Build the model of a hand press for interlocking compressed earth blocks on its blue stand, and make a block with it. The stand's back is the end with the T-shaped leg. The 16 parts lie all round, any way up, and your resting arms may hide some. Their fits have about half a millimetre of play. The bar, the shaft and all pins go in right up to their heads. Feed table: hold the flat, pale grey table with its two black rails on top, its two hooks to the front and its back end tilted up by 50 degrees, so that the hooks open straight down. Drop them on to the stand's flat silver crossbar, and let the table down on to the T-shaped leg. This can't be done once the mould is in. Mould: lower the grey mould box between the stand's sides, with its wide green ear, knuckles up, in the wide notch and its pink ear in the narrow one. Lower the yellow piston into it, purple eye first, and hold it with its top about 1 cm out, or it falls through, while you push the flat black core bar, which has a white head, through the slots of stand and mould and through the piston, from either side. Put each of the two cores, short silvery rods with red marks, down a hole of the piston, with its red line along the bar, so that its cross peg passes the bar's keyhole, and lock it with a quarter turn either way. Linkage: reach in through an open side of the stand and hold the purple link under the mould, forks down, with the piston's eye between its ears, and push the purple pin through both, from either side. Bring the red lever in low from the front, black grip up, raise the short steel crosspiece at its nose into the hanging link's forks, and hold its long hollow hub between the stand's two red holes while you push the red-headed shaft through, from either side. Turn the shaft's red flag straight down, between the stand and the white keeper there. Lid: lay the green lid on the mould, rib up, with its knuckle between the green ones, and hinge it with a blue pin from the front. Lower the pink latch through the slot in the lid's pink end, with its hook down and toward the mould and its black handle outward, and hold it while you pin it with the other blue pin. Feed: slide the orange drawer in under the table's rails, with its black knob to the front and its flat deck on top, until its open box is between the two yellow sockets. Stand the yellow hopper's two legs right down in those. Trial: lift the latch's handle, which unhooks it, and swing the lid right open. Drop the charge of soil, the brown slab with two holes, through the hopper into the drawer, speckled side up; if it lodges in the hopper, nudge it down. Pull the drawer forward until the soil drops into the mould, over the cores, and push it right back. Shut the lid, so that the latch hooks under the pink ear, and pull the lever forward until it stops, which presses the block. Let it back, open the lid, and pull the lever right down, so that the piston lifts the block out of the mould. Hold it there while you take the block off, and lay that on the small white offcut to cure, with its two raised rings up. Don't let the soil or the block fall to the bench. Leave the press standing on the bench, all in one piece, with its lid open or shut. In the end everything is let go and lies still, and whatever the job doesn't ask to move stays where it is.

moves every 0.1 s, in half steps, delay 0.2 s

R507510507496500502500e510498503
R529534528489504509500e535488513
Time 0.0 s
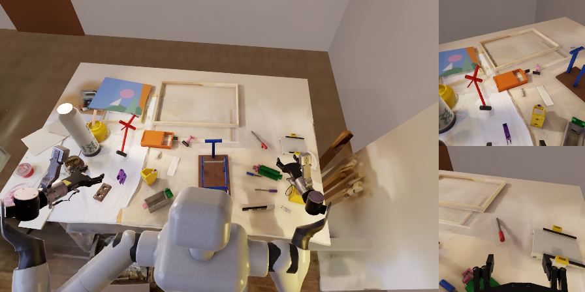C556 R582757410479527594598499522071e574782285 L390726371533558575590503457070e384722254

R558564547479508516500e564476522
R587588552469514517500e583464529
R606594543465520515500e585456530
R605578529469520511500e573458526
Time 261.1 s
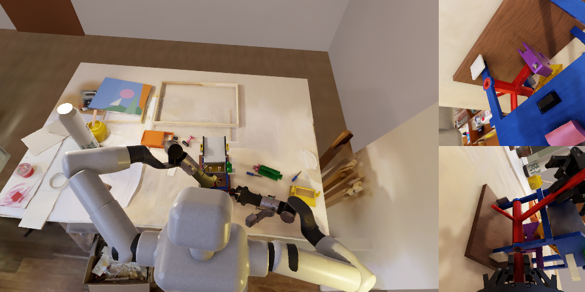C556 R520777376412522541498410544014e618740284 L505759367562571468568470567011e397686353

R488500501
R494500501
R500500500
hold
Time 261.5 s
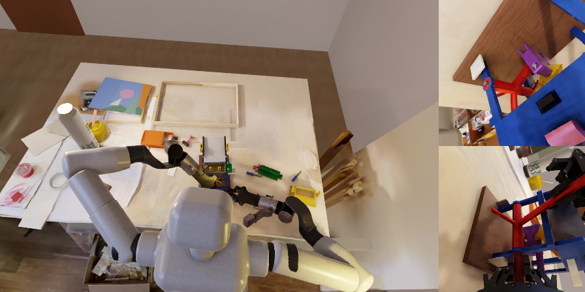C556 R518777376412522541498410544014e617741284 L505759367562571468568470567011e397686353

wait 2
R500500500496500500490
R500500500490500499490
R500500500480500498490
R498498500474500498490
R498498500468500499490
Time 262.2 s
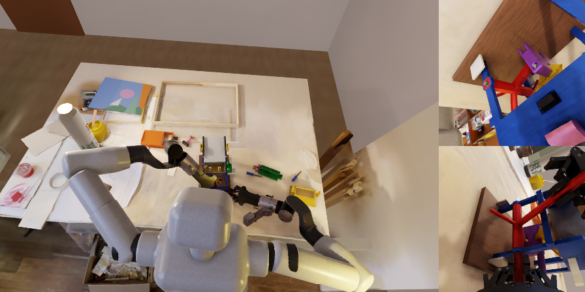C556 R518777376412524540498413549014e617741285 L505759367562571468568470567011e397686353

R500498502466500497490
R500498502464500497490
R498498502464500497490
R498498502464500497490
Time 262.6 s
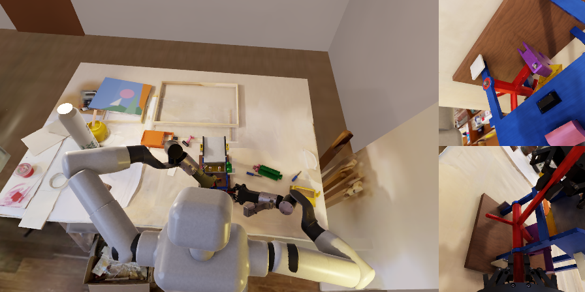C556 R518777376412534533498427569013e618740288 L505759367562571468568470567011e397686353

R498498502464500497490
R498498502464498499490
R498498502464498499490
R498498502464500499490
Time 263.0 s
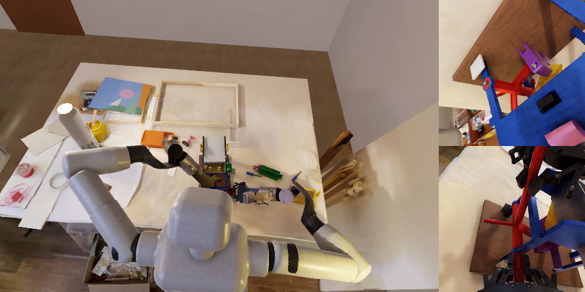C556 R518777376413543523497449586013e618742293 L505759367562571468568470567011e397686353

R498498502464500499490
R498500502462500499490
R498500502462500497490
R498498502466498499490
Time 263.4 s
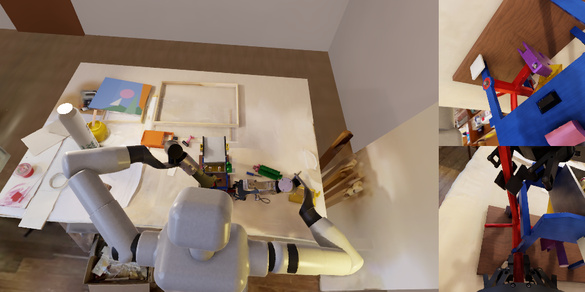C556 R518777376413548511497473596013e615746300 L505759367562571468568470567011e397686353

R498500502470498499490
R496500502478500500490e499490528
R496500500486500499490e504484520
hold
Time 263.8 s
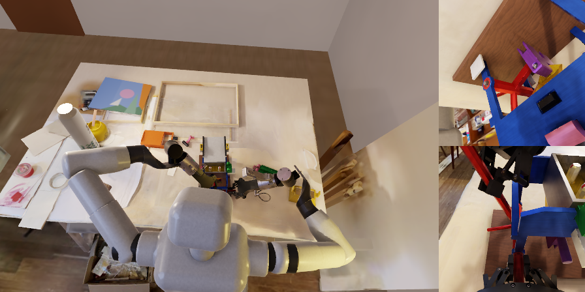C556 R518777376413550499496496600014e613749307 L505759367562571468568470567011e397686353

hold
hold
hold
R498500500500500502522 L500500500500500500521
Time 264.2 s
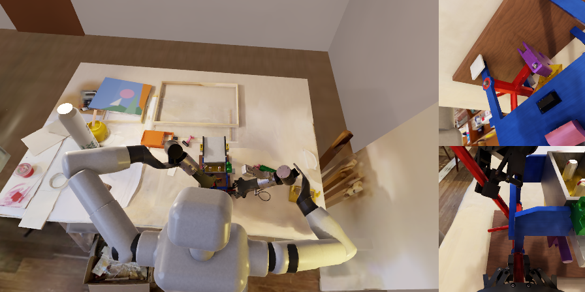C556 R518777376414550496496501600013e613747309 L505759367562571468568470567011e397686353

R498500500500500502522 L500500500500500500521
R498500500500500500518 L500500500500500500518
L500502500500498500505
hold
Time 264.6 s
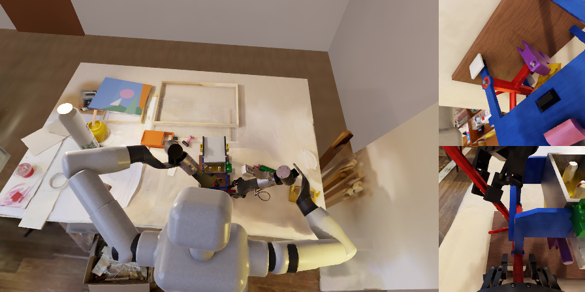C556 R517776376413550497496500600032e613747309 L505758366563571468568470566028e397686353

hold
hold
hold
hold
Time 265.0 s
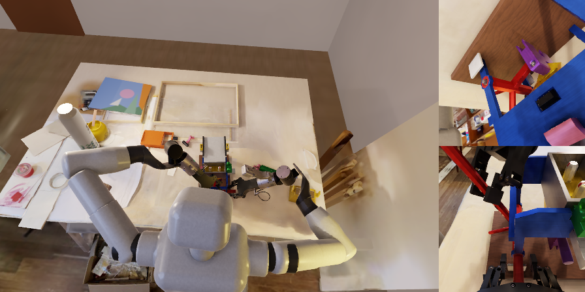C556 R517777376413550496496500600034e613747309 L505758366563571468568470567031e396686353

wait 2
L483484510e491494489
L452448524e473486468
L447436533e468484463
L472460525e484492479
L493488509
hold
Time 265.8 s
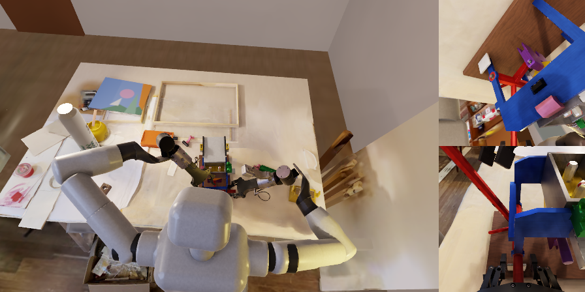C556 R517777377414550497496500600034e613747309 L498750370563571468568470567031e392684348

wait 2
R522488502e507490491
R564464502e518474480
R579456505e522468476
R547478506e513480485
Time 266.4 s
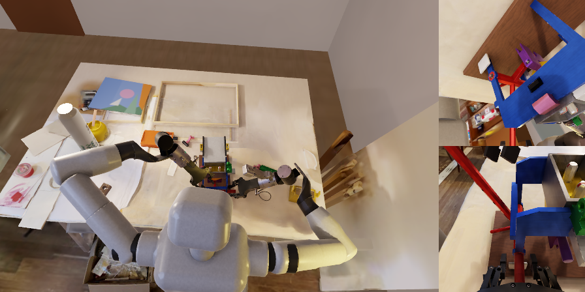C556 R520774376413550496495501600034e614746308 L497750370563571468568470567031e392684348

R514496503
hold
hold
hold
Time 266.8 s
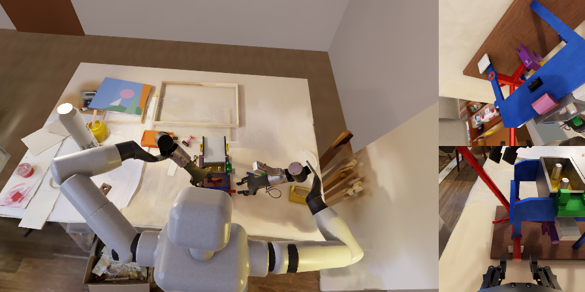C556 R528770377414550497496500600034e616742306 L497750370563571468568470567031e392684348

hold
R517508512498504496500e504490502
R563522549495518486500e512468505
R629532591494534476500e521442506
R689528613495548468500e524424500
R721514610499554468500e523422490
R713498585500550474500e516434482
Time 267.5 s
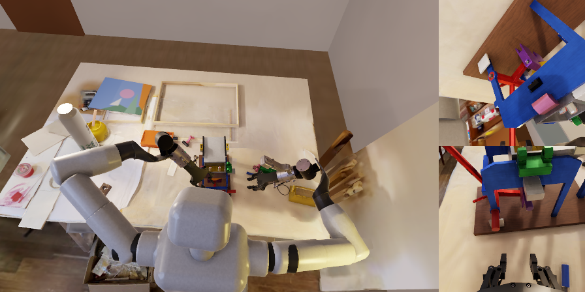C556 R545776388420560507512504599034e619735306 L497750370563571468568470567031e392684348

R649490549501536484500e511458485
R566490520501516494500e505482491
R514496505
hold
